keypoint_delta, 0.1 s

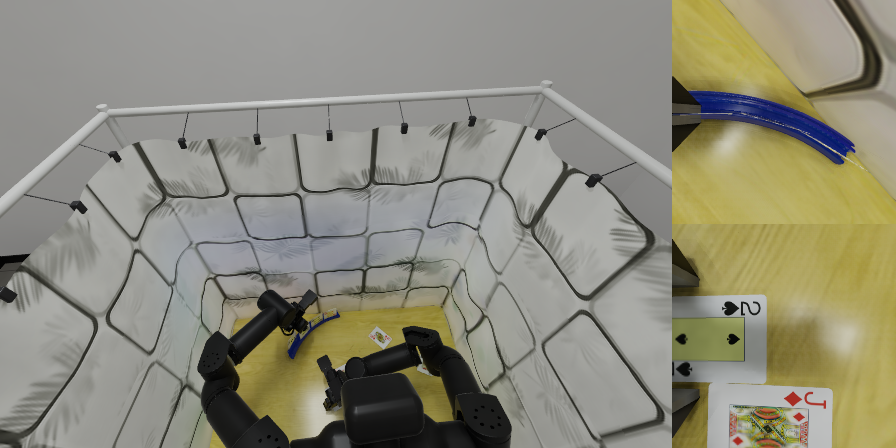R -30 1293 294, 0 100 0, 88 0 47, 75. L -179 1195 552, 14 97 22, 77 3 -63, 2. Camera 1297, -2 72 70, 100 3 0

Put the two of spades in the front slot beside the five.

R500499501515501507484501491 L499504501497500502504501497
